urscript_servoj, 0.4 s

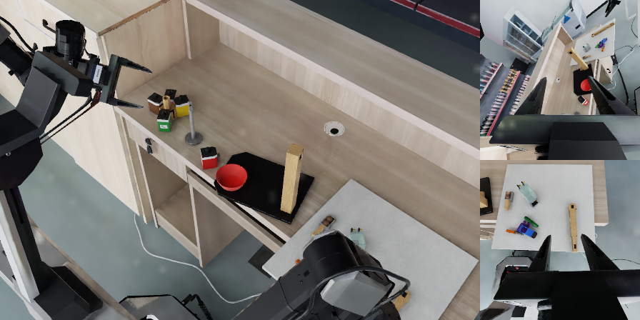R joints -35 124 -17 -71 30 -21, 335 -477 140, 77 2 -64, 2 -100 -1, 52. L joints -12 90 -31 -48 -46 58, 330 145 378, 49 -85 -20, -70 -24 -67, 73. Camera -151 -547 1073, 50 43 -75, 65 -76 0
servoj([-0.6076, 2.1701, -0.2900, -1.2431, 0.5186, -0.3657]) # right
rq_move(129) # right
servoj([-0.2179, 1.5680, -0.5332, -0.8459, -0.7964, 1.0129]) # left
rq_move(80) # left

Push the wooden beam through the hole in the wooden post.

servoj([-0.6196, 2.3020, -0.4078, -1.2086, 0.5062, -0.4012]) # right
rq_move(140) # right
servoj([-0.2664, 1.7846, -0.6613, -0.9445, -0.9067, 1.1675]) # left
rq_move(98) # left
